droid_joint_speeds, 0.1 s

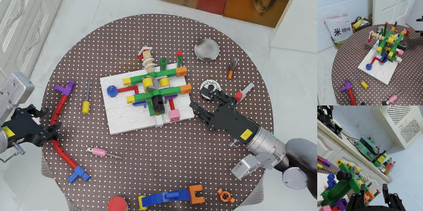R joints 52 53 -100 -81 -2 -46 -39, 446 -80 169, 50 84 20, 52 -47 71, 35. L joints -77 94 93 -126 -73 32 -9, 376 243 187, 51 -45 -73, -66 -75 0, 35. Camera 123 -6 1075, 32 2 -95, 6 -100 0

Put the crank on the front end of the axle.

[-0.44, 0.01, 0.04, -0.49, 0.84, 0.31, -0.53, 0.49, 0.00, 0.00, 0.00, 0.00, 0.00, 0.00, 0.00, 0.49]
